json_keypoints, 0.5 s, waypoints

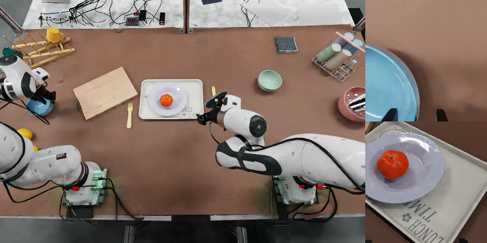R 280 -74 194, 51 40 -76, 61 -79 0, 80. L 396 786 75, -3 17 -99, 16 -97 -17, 38. Camera -97 20 1040, 36 1 -93, 0 -100 -1
{"right": {"points": [219.0, -121.7, 286.0, 249.8, -34.7, 194.5, 310.8, -113.5, 194.5]}, "left": {"points": [400.3, 766.4, 193.4, 401.0, 757.8, 70.2, 391.9, 814.6, 80.0]}}

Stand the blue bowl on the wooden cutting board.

{"right": {"points": [219.0, -121.5, 286.2, 249.7, -34.4, 194.7, 311.0, -113.5, 194.7]}, "left": {"points": [409.4, 775.7, 168.2, 410.7, 766.2, 45.1, 400.1, 822.5, 54.3]}}
